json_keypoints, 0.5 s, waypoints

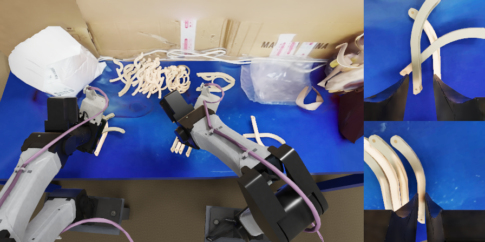R 230 -66 19, 32 -13 -94, -32 -95 2, 8. L 206 238 35, 46 -7 -89, -32 -94 -9, 33. Camera 11 -41 815, 33 2 -94, 8 -100 1
{"right": {"points": [191.4, -50.1, 132.0, 234.3, -52.2, 19.1, 225.4, -79.0, 19.7]}, "left": {"points": [150.6, 247.3, 141.3, 197.0, 213.3, 32.7, 214.1, 263.6, 37.3]}}

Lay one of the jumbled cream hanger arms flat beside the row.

{"right": {"points": [191.6, -49.9, 128.9, 233.2, -56.0, 16.1, 226.9, -74.9, 16.6]}, "left": {"points": [149.7, 248.8, 139.2, 197.5, 218.9, 30.1, 212.9, 268.6, 35.8]}}
